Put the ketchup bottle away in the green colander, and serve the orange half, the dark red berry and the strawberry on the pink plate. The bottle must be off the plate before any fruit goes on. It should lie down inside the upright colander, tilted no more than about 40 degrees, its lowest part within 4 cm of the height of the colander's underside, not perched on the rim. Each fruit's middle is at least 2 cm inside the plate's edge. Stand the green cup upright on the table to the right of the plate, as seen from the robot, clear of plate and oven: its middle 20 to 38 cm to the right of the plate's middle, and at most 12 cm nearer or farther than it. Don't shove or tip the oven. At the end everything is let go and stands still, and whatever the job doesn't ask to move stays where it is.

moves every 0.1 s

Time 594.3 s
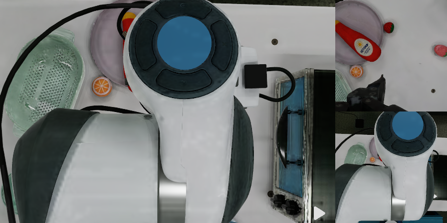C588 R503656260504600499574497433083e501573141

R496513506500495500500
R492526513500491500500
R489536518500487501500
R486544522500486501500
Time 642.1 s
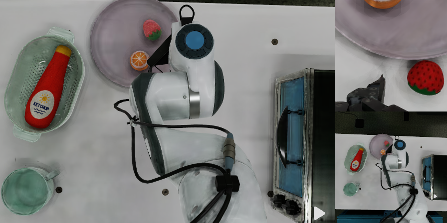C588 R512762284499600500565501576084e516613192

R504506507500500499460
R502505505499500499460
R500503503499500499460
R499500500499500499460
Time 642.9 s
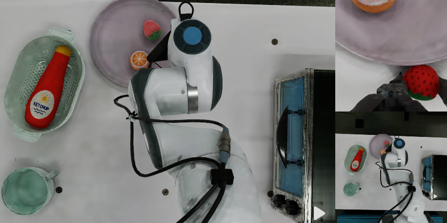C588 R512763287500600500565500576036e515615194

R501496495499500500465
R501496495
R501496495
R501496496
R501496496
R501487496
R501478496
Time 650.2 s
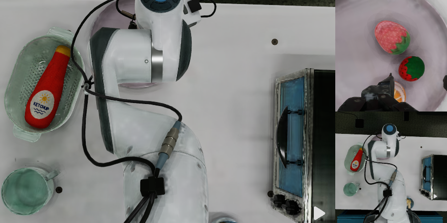C588 R494746301499600500594501465062e501616195

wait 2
R498512500
R496524499
R496537499
R496547503
R497544506
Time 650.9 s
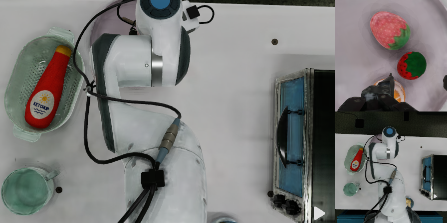C588 R494753298499600498594500465062e501618196

R498537509
R498524511
R498514513
R498508514
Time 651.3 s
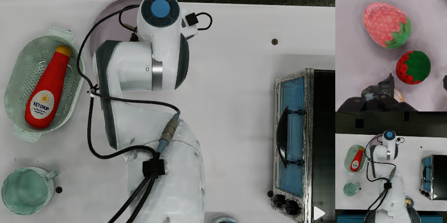C588 R494760297499600498594500465062e501621198

R498506514
R498507514
R498507514
R498507514
R498507514
R498507514502500499460
R498507512502500499460
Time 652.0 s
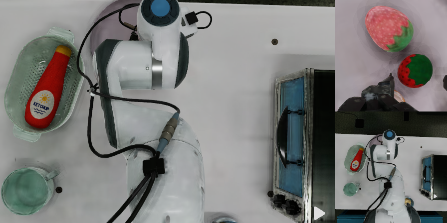C588 R493761299499600499594501465054e501623198

R498506510501500499460
R499504506501500499460
R500501503501500499468
R501499500500500499469
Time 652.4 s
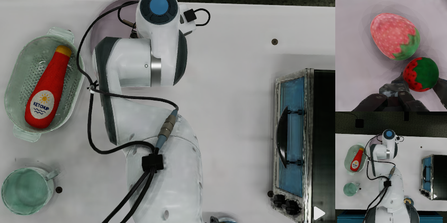C588 R493762301498600500594501465032e500625199

R502499498500500499469
R502499498500500499469
R502499498
R502499497
R502499497
R502499497
R502490497
R503480497
R495469500
R487460502
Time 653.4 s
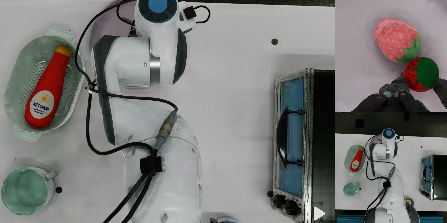C588 R492759303499600502594502466032e499624198

R473466504
R463474507
R459485510
R458494513
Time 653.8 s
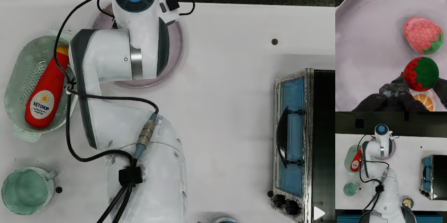C588 R481751305499600501594502466031e495622197

R460500516
R474503514
R478509515
R483512514
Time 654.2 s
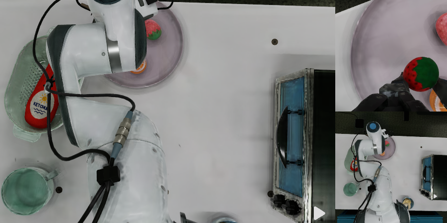C588 R471751308499600501594502466031e491627199

R484513514
R489510511
R493512509
R498512507
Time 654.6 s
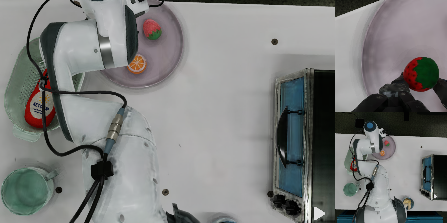C588 R466755310499600501594502466031e489633200

R501512505
R502511504
R501510503
R501509503
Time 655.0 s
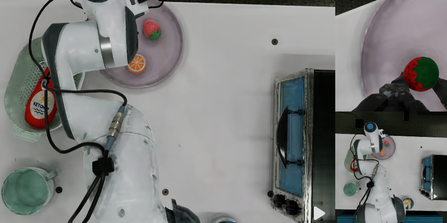C588 R466759311499600501594502466031e489637201

R500509503
R501508503
R501505503
R502503503
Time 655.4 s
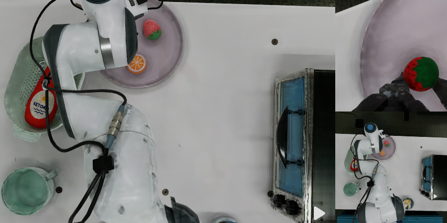C588 R466761311499600501594502466031e488639201

R502500503
R502499503
R501499502
hold
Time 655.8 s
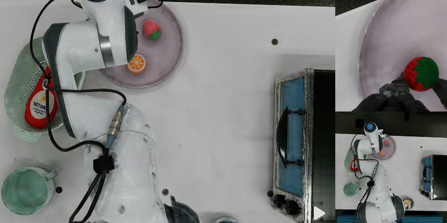C588 R466761311500600501594501465031e488640202

hold
hold
hold
hold
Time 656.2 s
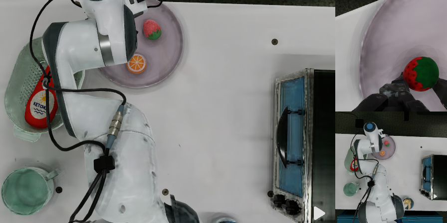C588 R466761312500600500594500465031e488641202

hold
hold
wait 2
R501499499500501500532
R501499499500500500532
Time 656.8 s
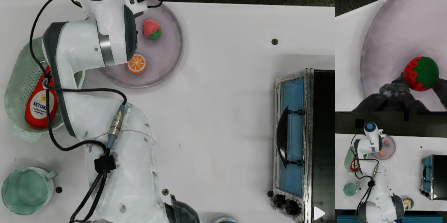C588 R466761312499600500594501465031e489641202

R501500499500500500532
R500500499500500500525
R500500499500500500513
hold
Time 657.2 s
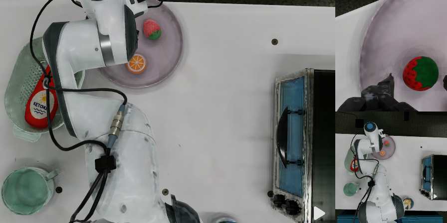C588 R466761312499600500594501465062e489641202

hold
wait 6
R500478498
R499457497
R495440490
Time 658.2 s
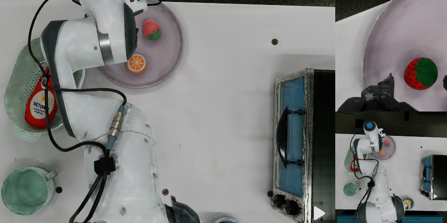C588 R466757313499600501594501465062e489638201

R491432480
R486440469
R483451461497500498500
R480466455497500497493
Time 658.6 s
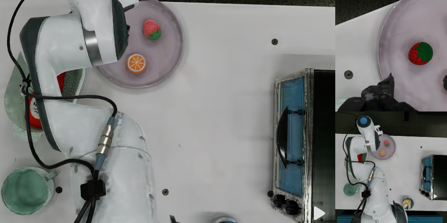C588 R461739308499600501594502465062e488623197

R478477452498500497493
R478483453498500497493
R477487454
R478489456
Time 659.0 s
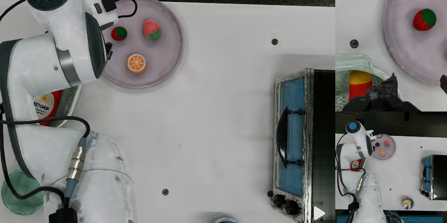C588 R453734297501600498594499466055e485612191

R478491458
R478493458
R478494458501501498500
R478495459
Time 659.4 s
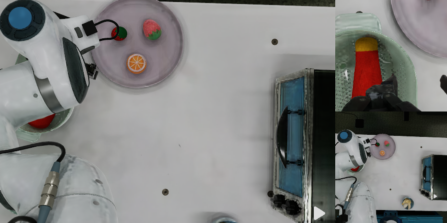C588 R444733282502600497594498466055e483603184

R477495460
R476495461
R477495462
R477495463502502499500
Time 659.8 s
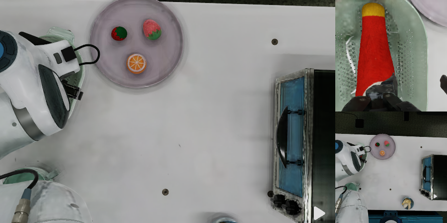C588 R435733270502600497594497466055e480598179

R478495463
R478495464502502499500
R477495464
R476494464502501499500
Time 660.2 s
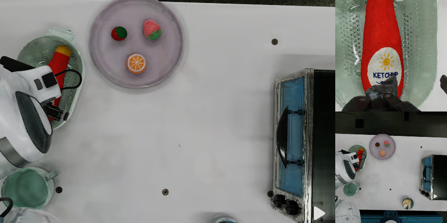C588 R428733259503600497594496466055e478594174

R476494465
R476494466502501499500
R476494466
R476494467
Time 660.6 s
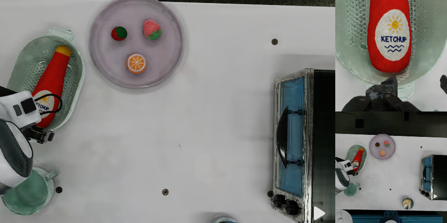C588 R420733247505600496594494466055e476591169

R475494467502502499500
R475494467
R475494468
R474494468
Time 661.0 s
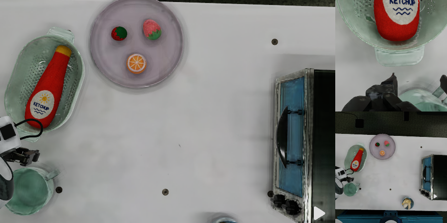C588 R411733233506600496594493466055e473588164

R474495468501501500500
R474494468
R474494469
R475494471
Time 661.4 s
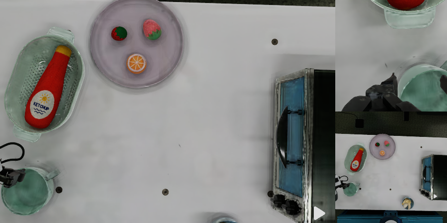C588 R403733221507600495594492467055e471587160

R478494475502502500500
R482495481
R488495490
R490497494
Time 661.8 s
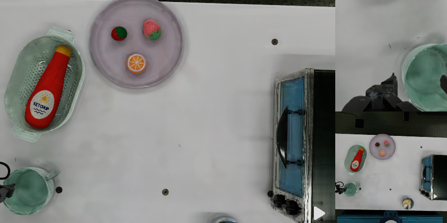C588 R397733213508600496594491467055e469586158

R492498497
R491499498
R491500498
R491500498
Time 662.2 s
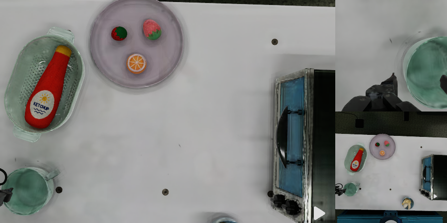C588 R396733210508600496594491467055e469586157

R491500498
R491501499
R491501499
R492500502
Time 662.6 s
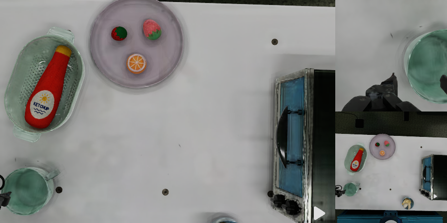C588 R395734208508600496594491467055e468586156

R493500504
R494499506
R495499507
R495499507
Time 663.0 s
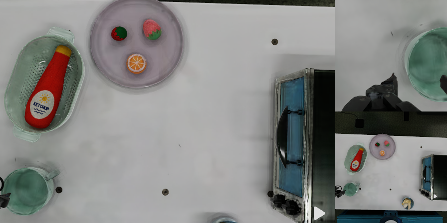C588 R394734208508600496594491466055e468586156

R495499507
R496499506
R497500505
R498500504
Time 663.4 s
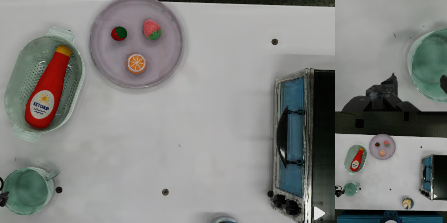C588 R393734208507600497593493465055e468586156

R499500503
R499500502
R498500501
R498500501
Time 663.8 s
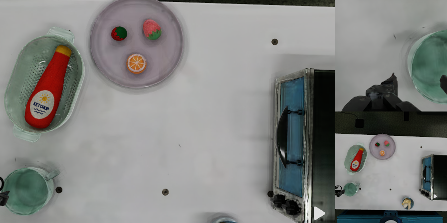C588 R393734209507600497593493465055e468586156

R498500501
hold
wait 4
R502516501499500498500
R504528501498501497500
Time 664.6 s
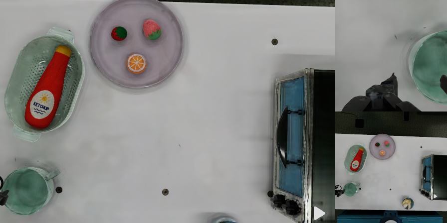C588 R393734209507600497593493465055e468587156

R505535502498501497500
R502537503
R499532503
R497526503
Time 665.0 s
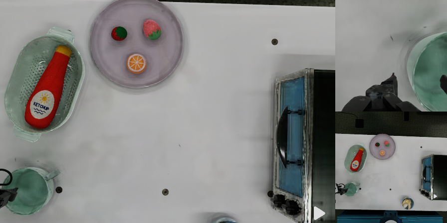C588 R395745209510599495593489464055e463592161

R497519502
R498514502
R498508502
R499507502
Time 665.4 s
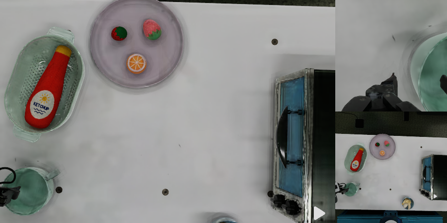C588 R394750209510599495593489464055e461595164

R499507502
R499508502
R499508502
R499507501
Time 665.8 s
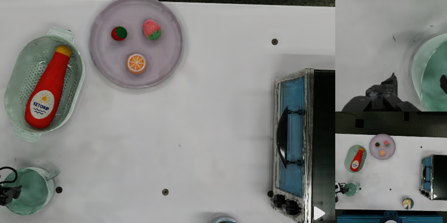C588 R395752209510599495593489464055e461596164

R499505501
R499503502
R499502502
R499501502
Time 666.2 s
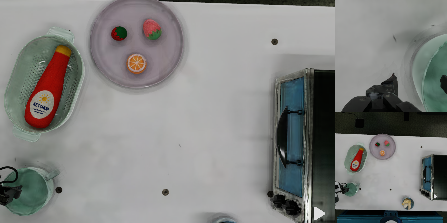C588 R395753209510599495593489464055e460596165

R499501502
hold
R499500501501500501460
R499500501501500501460
R500500500501500500460
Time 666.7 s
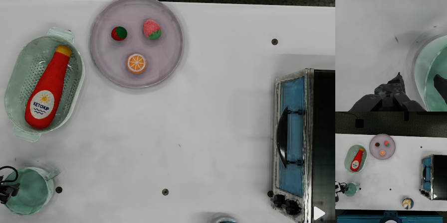C588 R394753210509599496593490464033e460597165

R501500499501500500460
R502500499500500500475
R502500498500500500486
R502500499
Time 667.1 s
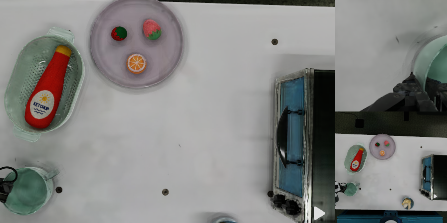C588 R394753210509600496593490464005e460596164

R502500499
R502500499
R502500499
R502500499
R502500499
R502500499
R502500499
R502500499
R502500499
R502500499
R502500499
R502500499
R502500499
R502500499
R503490499
R503480499
R508465503
R513451507
R522447513
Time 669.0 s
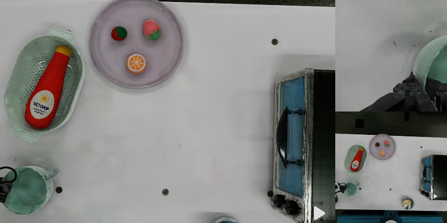C588 R396748212510600497592490463005e462594163

R529449516
R536461518
R539472519497498501496
R538480518497498501496
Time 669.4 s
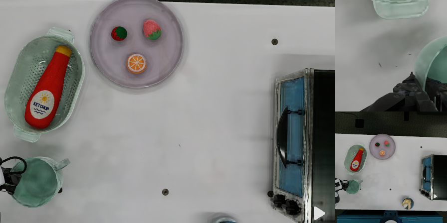C588 R406738220511599499592490463005e470588160

R538485518496498501496
R536488518496498502496
R534488518496499502496
R534489520497499502496
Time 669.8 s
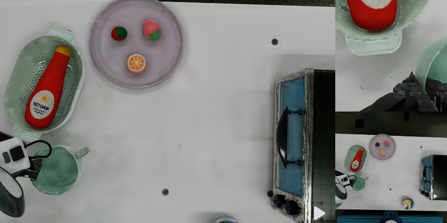C588 R418738226511599498592489463005e474586161

R534488521497499503496
R533488520497498503496
R533488521498498503496
R533489522498498503496
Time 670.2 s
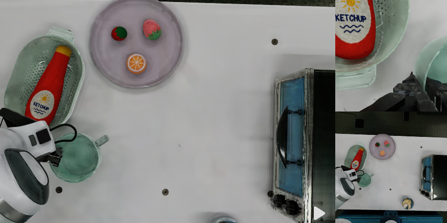C588 R432738235512599497592488463005e478586163

R531489521498499503496
R531489522498499503496
R531490523498498504496
R530489524498498504496
